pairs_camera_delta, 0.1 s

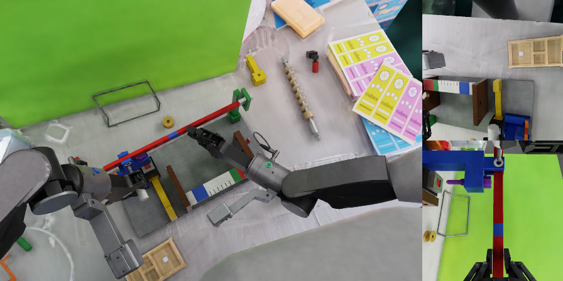R -38 -17 806, -84 -50 21, -2 -35 -94, 16. L -145 96 759, 30 15 94, -83 53 18, 15. Camera 928, 0 -34 -94

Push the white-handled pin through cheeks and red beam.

R: position x=+0 y=+0 z=+0 rotation rx=+0.0 ry=-0.1 rz=+0.0 grip=-16 | L: position x=-3 y=-5 z=+2 rotation rx=-0.6 ry=+0.2 rz=-0.7 grip=-15
